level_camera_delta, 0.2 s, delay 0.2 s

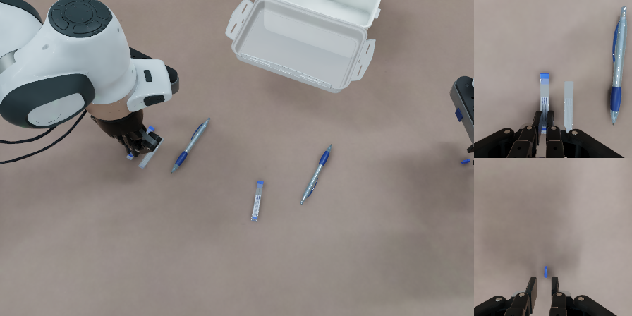R 441 762 375, 0 100 -1, -18 1 98, 21. L -179 784 392, 0 100 0, 86 0 -50, 10. Camera 799, 1 90 43, 100 -1 0

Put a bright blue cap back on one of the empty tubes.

R500500500500500500499 L498498499500500500499
